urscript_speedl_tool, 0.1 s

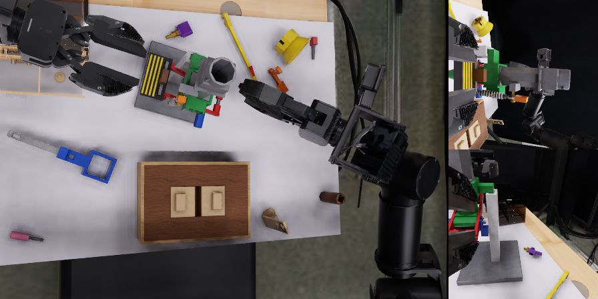R 259 680 130, -77 46 44, 46 88 -12, 27. L 63 650 154, 96 13 -23, -23 0 -97, 36. Camera 876, 30 95 4, 95 -30 0

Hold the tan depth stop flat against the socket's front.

speedl(in_tool([0.000, 0.000, 0.000, 0.00, 0.00, 0.00]), a=5) # right
rq_move(173) # right
speedl(in_tool([0.000, 0.000, 0.000, 0.00, 0.00, 0.00]), a=5) # left
rq_move(143) # left
